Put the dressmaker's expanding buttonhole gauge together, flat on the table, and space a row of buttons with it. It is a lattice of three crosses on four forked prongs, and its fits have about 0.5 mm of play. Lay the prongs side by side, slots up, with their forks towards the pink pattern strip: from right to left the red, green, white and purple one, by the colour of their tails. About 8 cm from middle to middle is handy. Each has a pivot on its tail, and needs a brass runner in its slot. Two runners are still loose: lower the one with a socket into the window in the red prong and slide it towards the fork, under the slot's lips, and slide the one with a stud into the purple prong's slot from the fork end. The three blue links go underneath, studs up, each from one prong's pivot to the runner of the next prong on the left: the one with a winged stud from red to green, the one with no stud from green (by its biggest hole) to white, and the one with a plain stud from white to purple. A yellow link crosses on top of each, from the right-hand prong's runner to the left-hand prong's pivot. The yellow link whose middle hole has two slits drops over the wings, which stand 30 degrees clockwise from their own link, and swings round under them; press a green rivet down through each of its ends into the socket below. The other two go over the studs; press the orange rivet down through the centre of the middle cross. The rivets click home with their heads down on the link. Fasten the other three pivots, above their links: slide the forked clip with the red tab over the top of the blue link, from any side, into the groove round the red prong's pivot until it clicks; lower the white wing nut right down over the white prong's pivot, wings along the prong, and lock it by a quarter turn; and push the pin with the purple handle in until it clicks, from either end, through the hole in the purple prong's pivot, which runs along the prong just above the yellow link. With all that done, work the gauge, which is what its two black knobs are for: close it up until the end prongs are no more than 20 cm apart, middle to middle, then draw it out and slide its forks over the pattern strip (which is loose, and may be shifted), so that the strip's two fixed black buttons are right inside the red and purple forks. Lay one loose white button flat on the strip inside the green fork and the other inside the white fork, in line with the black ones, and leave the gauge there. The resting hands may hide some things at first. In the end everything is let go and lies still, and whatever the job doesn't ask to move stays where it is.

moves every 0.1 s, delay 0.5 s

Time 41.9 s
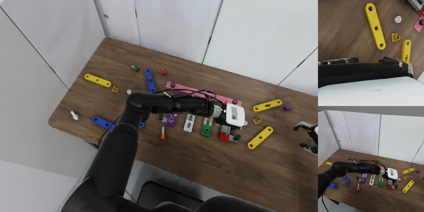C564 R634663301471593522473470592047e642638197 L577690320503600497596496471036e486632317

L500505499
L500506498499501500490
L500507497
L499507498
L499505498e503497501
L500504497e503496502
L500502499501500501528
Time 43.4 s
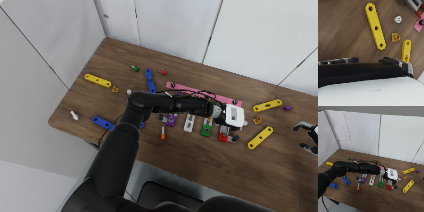C564 R634663301471593522473470592047e642638198 L577691320504600497595495469049e487631317

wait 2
R490500513497499497500 L500495501
R480500526494498493500 L499490502
R470514538493497491491 L498475503500499499500
R465528544493496490491 L496462505
R462538545492496490491 L476456513499494498496
R463539545491496490500 L457455519499490496500
R467521540493496491500 L438469527498486496495
R472506535494497492500 L429481529497484496500
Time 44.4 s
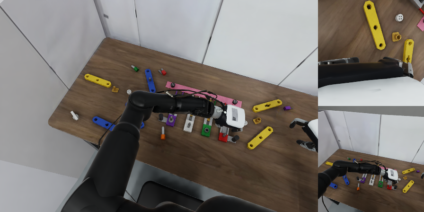C564 R631665306477596515471479593046e642640205 L577690318503600496595496468049e486629317

R484500521497498496500 L425492528497483496500
R494502510 L424496526497484495500
R499506502 L425496525497484495500
R500509499 L425495525497484495500
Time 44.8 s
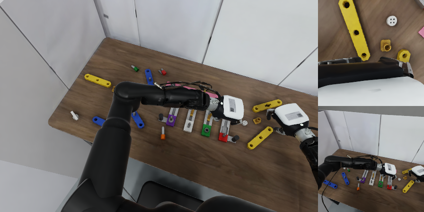C564 R619679322492600502465495593035e636647225 L568674322507600494597492476049e474623321

R499506499 L425494525497483495500
R498504499 L424494525498483496500e445492465
R499502499 L424495524498484496500e450491464
R499502500 L425494522498484495500
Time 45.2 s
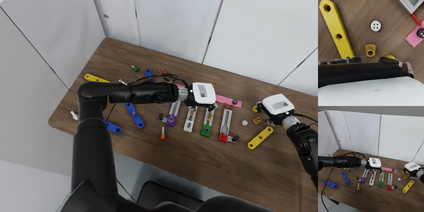C564 R614680330497600499463500593035e633647236 L544669333515599492599485497049e448620318

R499502500 L424495523498483495500
R499502500 L424495523499483495500
L424495524499484496500
L424495523499484496500
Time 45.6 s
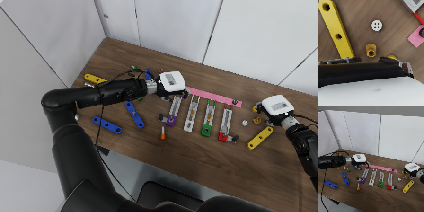C564 R615681330497600498463500593035e633648235 L521667342523597492596479516049e429617310

L437498519500486497500
L450501514501489498500
L473502505500495499500
L489501500
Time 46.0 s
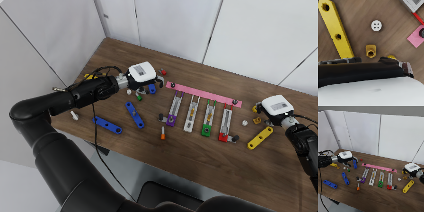C564 R615681330497600499463500593035e633648235 L493663353534594495588470538049e413612298

L498499499
hold
hold
R500506499
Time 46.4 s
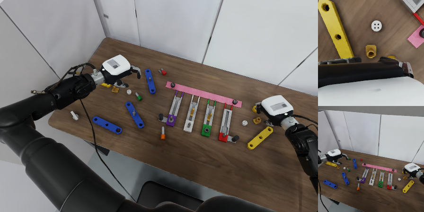C564 R615681330497600498463500593035e633648235 L472662361539592501579466551049e407608292

R501512499
R501515498
R501513498
R500510499
R500507500
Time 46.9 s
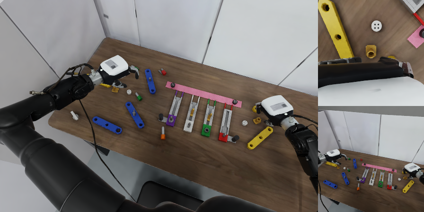C564 R615682330497600499463500593035e633648235 L471662361539592501579466552049e407608291

R500507500
R500507500
R500506499
R500506499
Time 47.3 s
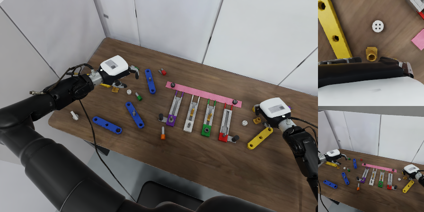C564 R615686329497600499463500593035e632649235 L471662361539592501579466552049e407608291

R500504500
R500503500
hold
R500500500500499499475
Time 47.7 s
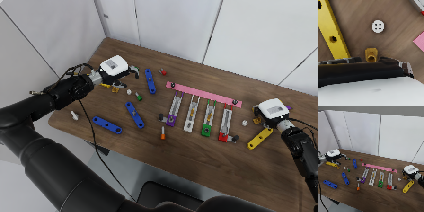C564 R615688329497600499463500593035e631650234 L471662361539592501579466552049e407608291

R500500500500499499475
R500500500500500500494
R500500500500500500493
R500500500500500500493
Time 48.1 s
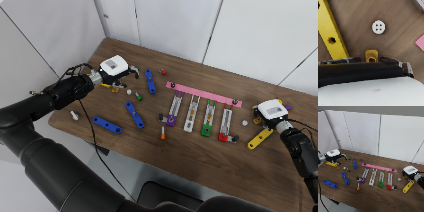C564 R615690329497600498463500593035e631651234 L471662361539592501579466552049e407608291

hold
hold
hold
hold
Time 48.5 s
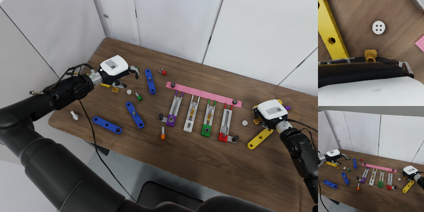C564 R615690329497600499462500593018e631651234 L471662361539592501579466552049e407608291

R498482500500498500490
R495465499501496500490
R474466493502483499490
R454473489503470499490
R443488482501464500490
R443496481500464500490e510478515
R445497482500465500490e509471523
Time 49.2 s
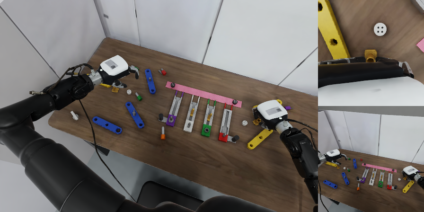C564 R614689328497600496461502592018e631650234 L471662361539592501579466552049e407608291

R447497483500465499490
R459502488501473498490
R472507493501481497490
R489508498500491498490e500479519
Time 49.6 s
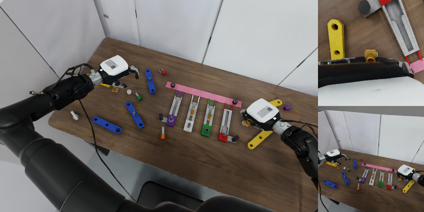C564 R599681324497600497433501575018e634646235 L471662361539592501579466552049e407608291

R499506501e501484511
R503503504
R503502504
R501500503
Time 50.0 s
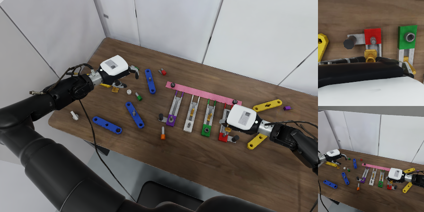C564 R576682316498600496407499536018e638633246 L471662361539592501579466552049e407608291

R500499503e501492504
R500498503e501492503
R501497502
R501497503
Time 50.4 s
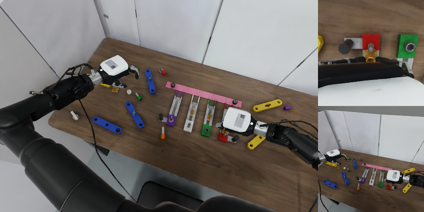C564 R574685315500600495404501530018e638629251 L471662361539592501579466552049e407608291

R501497503
R500498502
R500498502
hold
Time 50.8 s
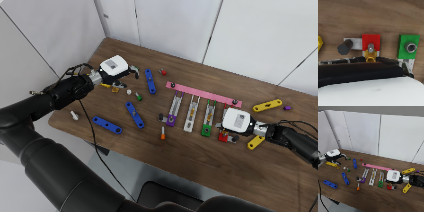C564 R574686315500600495404501530018e638627251 L471662361539592501579466552048e407608291

hold
hold
hold
R500500500
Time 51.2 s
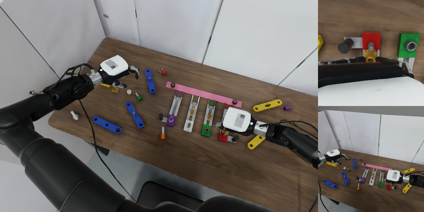C564 R575686316500600495405501530018e638627251 L471662361539592501579466552048e407608291

R501502501501501500490
R500504501
R498505500e500489508
R498506499e499486510
R501508497
R501505499
R501504499e499496503
R501504499
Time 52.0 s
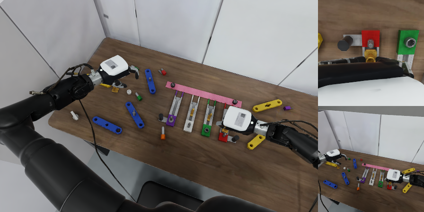C564 R574686317499600497405500532018e638627252 L471662361539592501579466552048e407608291

R501504498
R501503498
R501504498
R501503498
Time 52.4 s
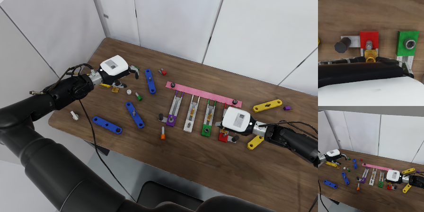C564 R574687317498600497405499531018e638624254 L471662361539592501579466552048e407608291

R501503498
R501502499
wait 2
R501500499500499500490
R502499498
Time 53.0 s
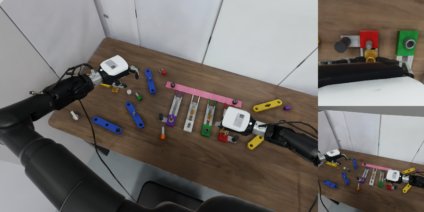C564 R574687317499600497405500531018e638623254 L471662361539592501579466552048e407608291

R502499499499496500490
R502500499500494500490e498484511
R503500498500498499490e499483509
R504501497499502498490
R501499498500505500490
R499499499500506500490
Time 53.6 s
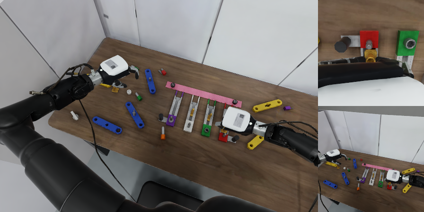C564 R574687317499600497405499530018e638622255 L471662361539592501579466552048e407608291

R498500499500501500490e499494503
R498500499500496501490e497490508
R499500499500496500490
R499500501
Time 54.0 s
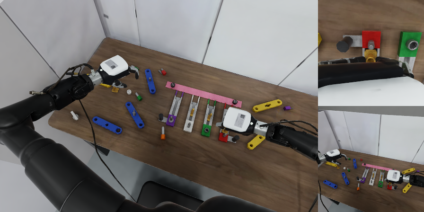C564 R575687317499600497404500530018e638618257 L471662361539592501579466552048e407608291

R497497502
R496497502
R496496501
R496496501
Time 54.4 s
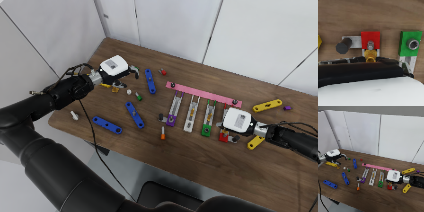C564 R575688316500600497405501531018e638617257 L471662361539592501579466552048e407608291

R496496501
R496496501
R497497501
R498498500
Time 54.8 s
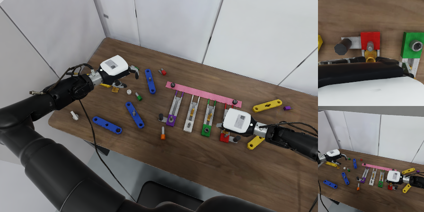C564 R576688316501600497405502531018e637616258 L471662361539592501579466552048e407608291

R498498500
R498498500
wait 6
R500503500
R500506500
R500505502
R501504503
R503503505e495494508
R503503506e495492509
R504502507
R505502508
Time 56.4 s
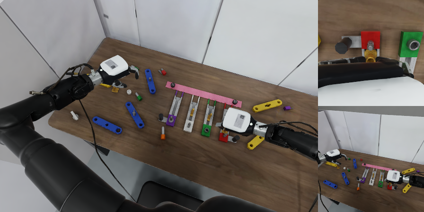C564 R575688317500600497405500530018e637616258 L471662361539592501579466552048e407608291

R504502506500501499521
R503502503500500500521
R503502501500500500515
R503502500499500499505
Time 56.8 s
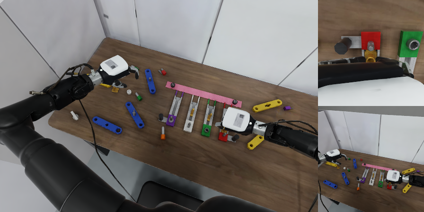C564 R575689318499600496404500529018e636615261 L471662361539592501579466552048e407608291

R502503499
R502503499
R503499499
R503495499
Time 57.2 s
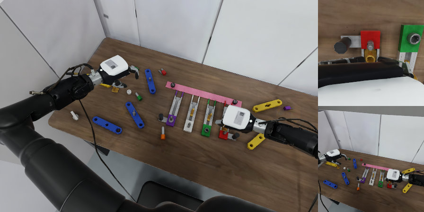C564 R575688320498600497405499530025e635615262 L471662361539592501579466552048e407608291

R502491499
R502489499e501483503
R501494492500501499487e502485501
R501499487501500499487
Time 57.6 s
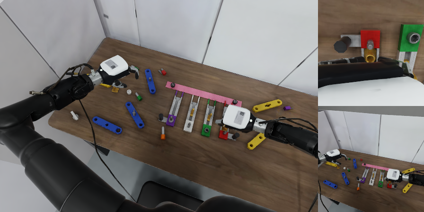C564 R575688320498600497404499529025e635615262 L471662361539592501579466552048e407608291

R499501482499500499478
R499501482499500499483
R499505488
R500510494
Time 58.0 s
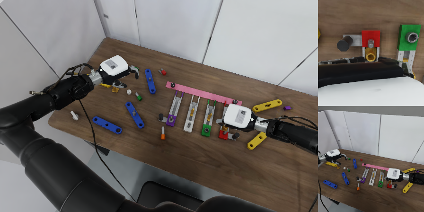C564 R576686320499600496405500530025e636612262 L471662361539592501579466552048e407608291

R501514497
R501515497
R502512502
R504510506499500499500
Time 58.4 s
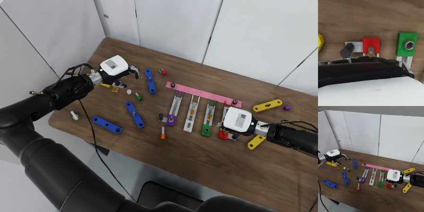C564 R574684315499600497405500530000e637610261 L471662361539592501579466552048e407608291

R505507508
R504503510
R503502511
R503501511
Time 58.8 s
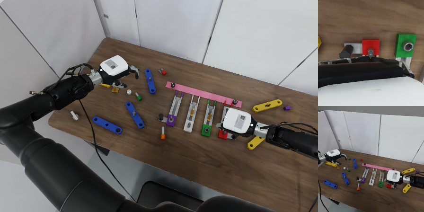C564 R574685315498600499405498530000e637611261 L471662361539592501579466552048e407608291

R505502512e492495510
R506503512e491494511
R506503511
R506503511
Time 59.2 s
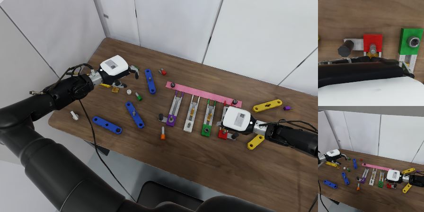C564 R575688318499600498405500530000e635612262 L471662361539592501579466552048e407608291

R504503507
R504503506
R503503506e493495508
R503502507e491494510
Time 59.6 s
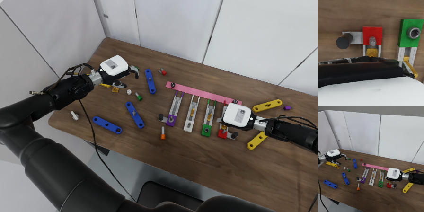C564 R576688323498600498405498530000e633611266 L471662361539592501579466552048e407608291

R503503504
R503502504
R503502504
R503502502
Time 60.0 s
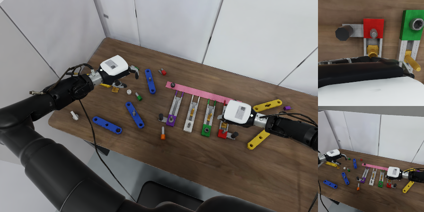C564 R577688326498600498405499530000e631611268 L471662361539592501579466552048e407608291

R502502500
R500502498
R500501498
hold
